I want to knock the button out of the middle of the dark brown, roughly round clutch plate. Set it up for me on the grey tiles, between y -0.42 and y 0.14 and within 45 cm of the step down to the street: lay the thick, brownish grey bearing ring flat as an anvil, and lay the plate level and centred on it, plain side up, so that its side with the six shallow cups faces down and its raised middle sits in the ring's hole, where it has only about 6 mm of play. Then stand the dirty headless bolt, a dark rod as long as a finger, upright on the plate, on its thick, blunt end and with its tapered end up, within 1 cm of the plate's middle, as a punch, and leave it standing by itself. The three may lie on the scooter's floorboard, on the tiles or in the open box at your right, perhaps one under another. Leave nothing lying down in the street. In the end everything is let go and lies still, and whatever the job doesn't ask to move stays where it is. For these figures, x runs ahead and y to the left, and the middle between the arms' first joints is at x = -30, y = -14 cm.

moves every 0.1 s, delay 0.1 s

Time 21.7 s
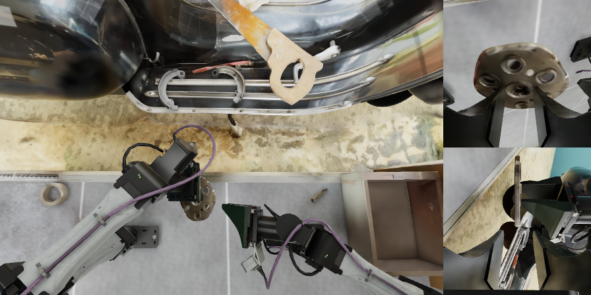C579 R508664240408540507460408504037 L487672249539592496592461501035

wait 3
R498502501
R495503502
R489506503500500499495
R484511506499501498495
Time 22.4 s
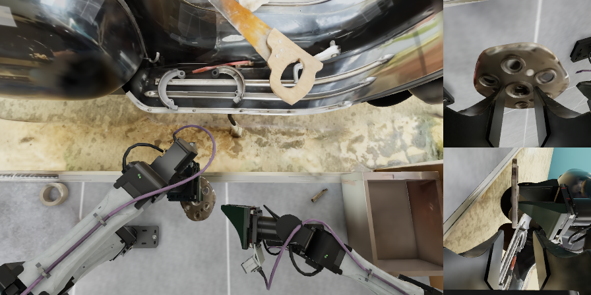C579 R507664239408539506461408503036 L487672249539592496592461501035

R479514507499502498492
R478511510500503499495
R480506511501505501494
R483502512501506502500
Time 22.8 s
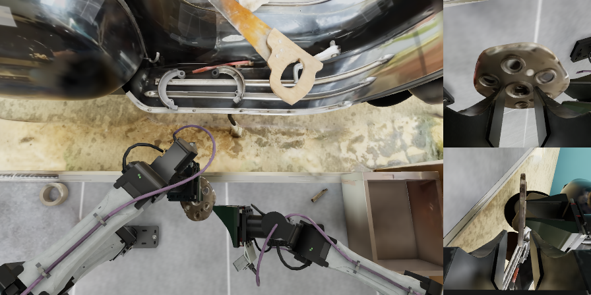C579 R500669239409542501458409503027 L487672249539592496592461501035

R488500510501506503500
R491500510501506502500
R496500510500506501490
R498501509500506500490
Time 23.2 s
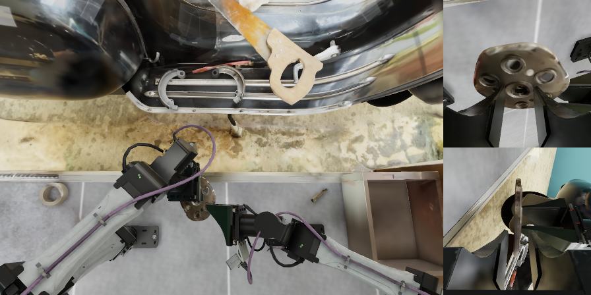C579 R497669239408540502460408501022 L487672249539592496592461501035

R500502509500505499494
R500503508500505499500
R500503508500505499500
R501502508500505499500
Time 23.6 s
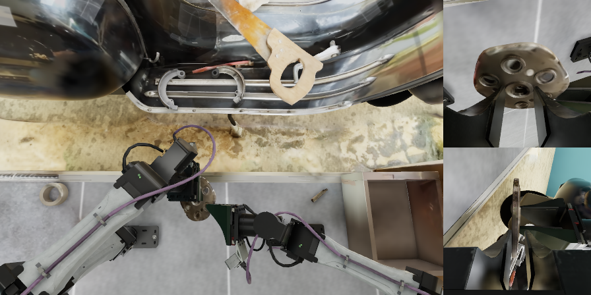C579 R497669240408540502460408502016 L487672249539592496592461501035

R501502507500504499493
R501502504499503499493
R501501503
R500498502
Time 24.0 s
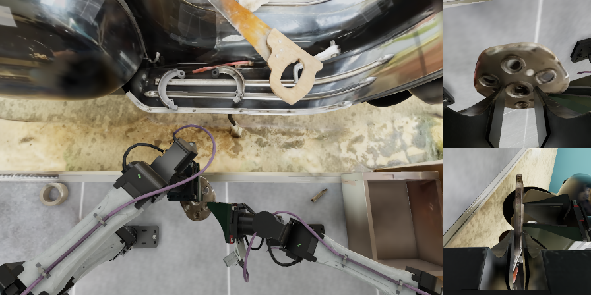C579 R497670241409541505459409503009 L486672249539592496592461501035

hold
hold
R500498500500500501491
R500498500500500501491
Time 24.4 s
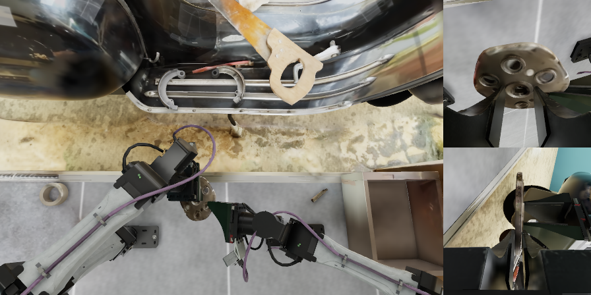C579 R497670241409541506459409504008 L486672249539592496592461501035

R500498500500500500493
R500499500500500500493
R499499500500500500493
L500500499500500500515
L500500499500500500514
L500500499500500500513
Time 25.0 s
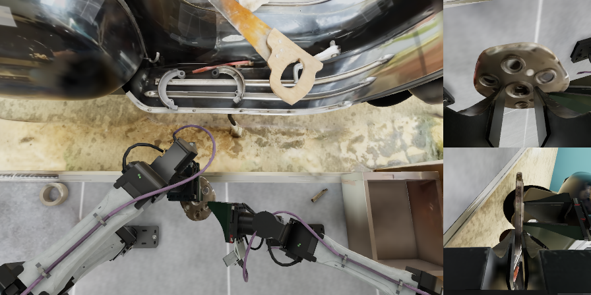C579 R497670241409541506459409504007 L486672249539592496592461500041

R499496500
R498495500
R498493500502499503493
R499494500500500501493 L498497500
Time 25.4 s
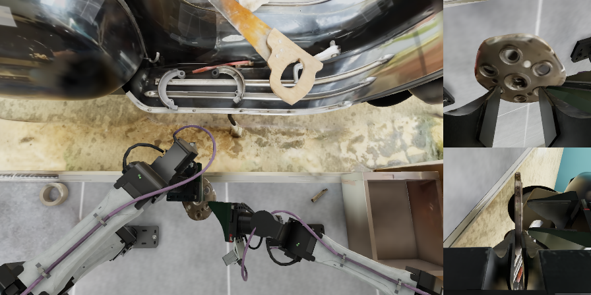C579 R497672241410544506457410506007 L487672249539592497592461500047

R499494500499501499493 L496493500
R501496501495503495493 L490486501
R502496500492505491493 L483481500499498501500
R503497500489507487493 L468486498499497503505
R505502499487508484493 L456493496498496505505
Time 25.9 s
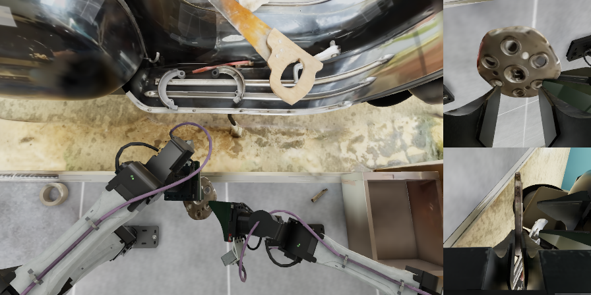C579 R498671242412548506453412511007 L485668250540592499592460501048

R507506499488507485493 L458500493497497506500
R509509499489507486493 L456508491497497507506
R509510498490506487493 L454516489496497509506
R507507498490506488493 L447521488495496510500
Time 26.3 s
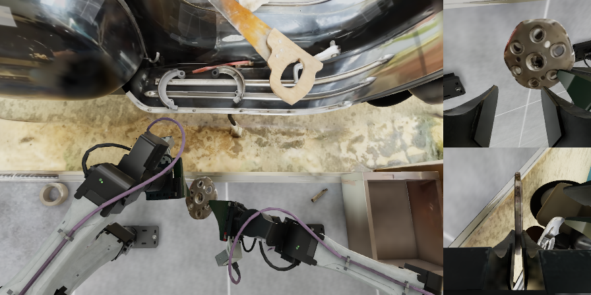C579 R498671242419559506444421524007 L474664252539592505592460507055

R505504498492504491493 L457520488495498509500
R505502498494503493493 L457520488495498509505
R505503497495502494493 L454520489496498510505
R504503498496502494493 L447522489496496510500
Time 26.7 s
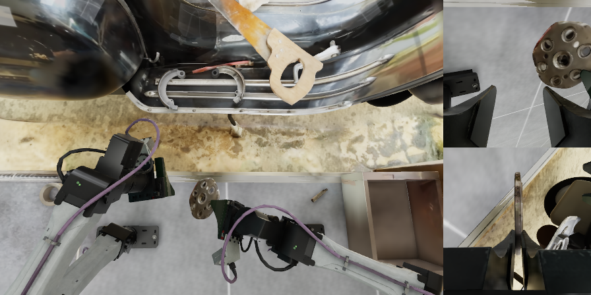C579 R500672242425565505439427532007 L461667252535593508592464516061

R503501498497502495493 L459519488495499509500
R502500499492507497493 L460519486495500509505
R501499498486511498493 L458519486494500509506
R501499499482515499493 L451521486494497509500
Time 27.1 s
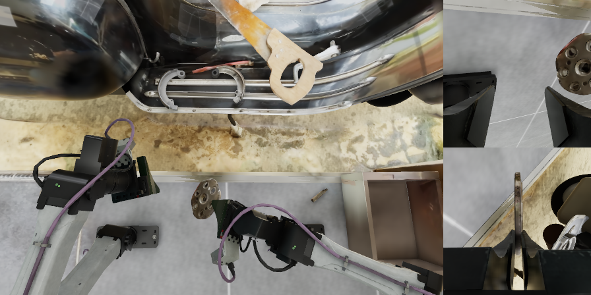C579 R500673242426567505439430537007 L451669253530595511593468521064

R501499499473523499493 L449521485494497509505
R502500499466531500493 L450520483494499509505
R502501498462533500493 L454519483494500508500
R503501499458537500493 L454519483494500508505
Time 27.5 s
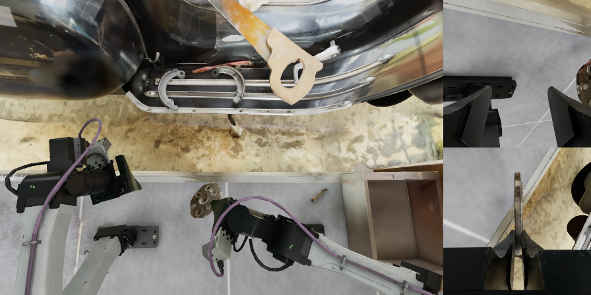C579 R499672241427568505454444569007 L434673254522596515592474531071

R504501498455539500493 L454520483493499507500
R503500495457536501493 L458520484492500506500
R502501492454537502493 L458522486492500506500
R502501491451538502493 L457522488494500506500
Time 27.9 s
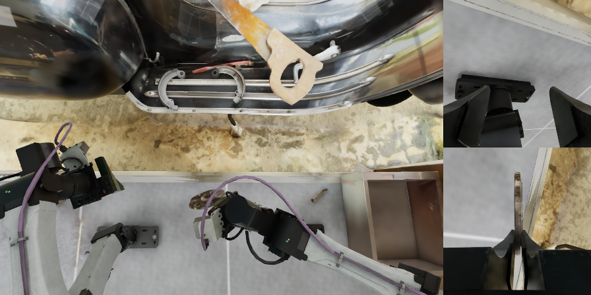C579 R500672243427568509483470594007 L422675252516598515590479537075

R501501491455534502493 L460520490495499506500
R500499490452536503493 L458520492496499506508
R500498488449538503493 L456521493496499506508
R499497489455533503493 L462519493496499505505
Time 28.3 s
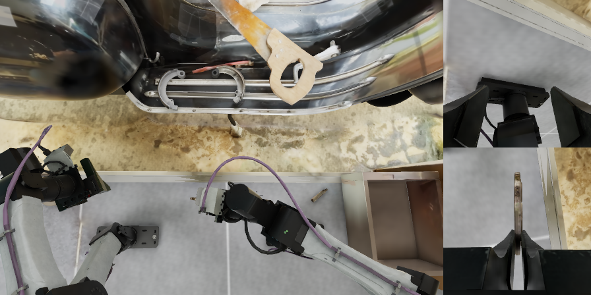C579 R501673244427568509521509597007 L410678251511598515589483543080

R498497489460529503493 L459517495497499506500
R498497488464525503493 L456516496498498507500
R499497489471518502493 L461513496497498506500
R500500490477511502493 L457513498498498507505
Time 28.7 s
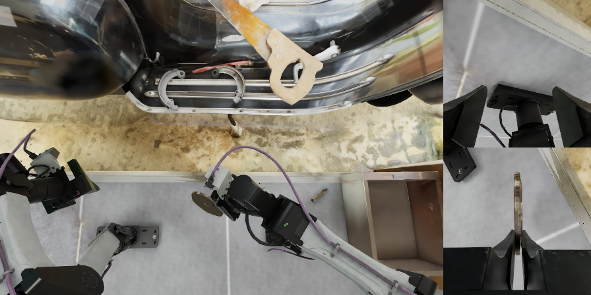C579 R500673244427568510548540578007 L400682250508599514586486548082

R500503489481505502493 L454512499498498508505
R501504489485501501493 L462511497498498506500
R502509487483500502493 L460512497498497506500
R504513486480500504493 L458512497498497507500
